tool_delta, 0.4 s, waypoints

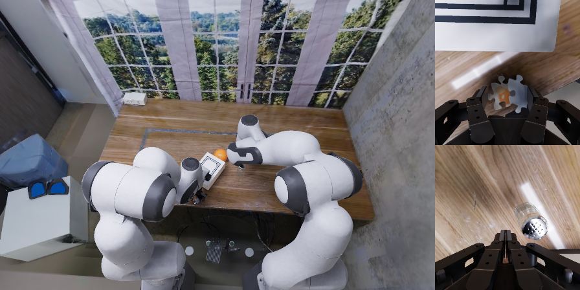R 143 1056 616, 2 100 3, -58 3 -81, 1. L -101 1126 437, -1 100 -1, 83 0 -55, 53. Camera 1156, 1 83 55, 100 -1 0

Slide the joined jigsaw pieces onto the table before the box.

R500500500500500500499 L511501516500502498490
